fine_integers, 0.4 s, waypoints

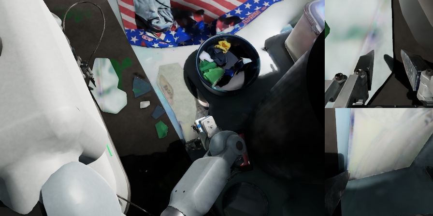R 355 -123 13, 0 31 -95, 100 3 1, 100. L 50 243 32, 11 -48 -87, -99 -7 -9, 36. Camera 134 -249 1103, 13 26 -96, 90 -44 0
35464,-12318,1259,-20237,-20797,-3386,10005,5043,24290,3229,20213,-19268,6199,3591

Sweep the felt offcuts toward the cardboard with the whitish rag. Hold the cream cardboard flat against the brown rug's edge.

35425,-12018,1200,-20211,-20760,-3352,10039,5068,24244,2993,20226,-19278,6223,3575
